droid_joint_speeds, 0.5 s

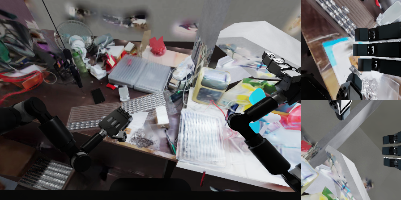R joints 115 -55 -112 -92 82 -90 -42, 526 -475 530, 97 20 -13, -21 98 -5, 114, tips -112 -40 144, -161 -173 131, -136 -195 131, -110 -215 123. L joints -135 -62 -124 -81 -123 -94 50, 482 156 37, 9 11 -99, 100 2 9, 7, tips -110 73 125, -91 88 113, -62 100 115, -41 120 109. Torso joints 11. Base. Camera 42 1 805, 67 0 -74, 1 -100 0

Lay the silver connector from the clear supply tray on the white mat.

[0.00, 0.00, 0.00, 0.00, 0.00, 0.00, 0.00, 0.00, 0.000, 0.000, 0.000, 0.000, 0.000, 0.000, 0.000, 0.000, 0.000, 0.000, 0.000, 0.000, 0.08, -0.03, -0.02, 0.11, 0.01, 0.00, -0.04, 0.94, 0.000, 0.000, 0.000, 0.000, 0.000, 0.000, 0.000, 0.000, 0.000, 0.000, 0.000, 0.000, 0.000, 0.000, 0.000, 0.000]
